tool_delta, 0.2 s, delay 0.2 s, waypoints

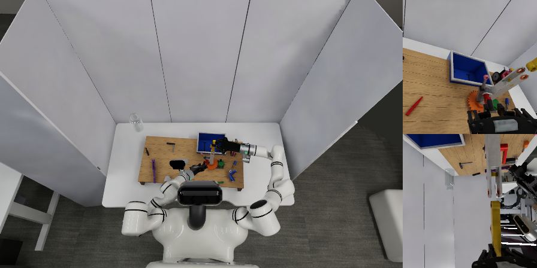R 90 1131 569, -98 1 18, -18 0 -98, 14. L 24 1294 509, 48 61 63, 85 -51 -15, 22. Camera 1510, 2 87 48, 100 -2 0

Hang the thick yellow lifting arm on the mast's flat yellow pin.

R500500500500500500486 L501501518500500500499
